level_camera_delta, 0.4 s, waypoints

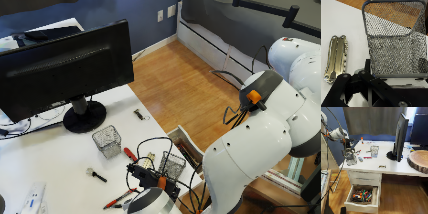R 23 836 328, 35 60 72, 90 0 -44, 75. Camera 877, 0 77 63, 100 0 0

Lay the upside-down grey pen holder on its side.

R500500500500500500513
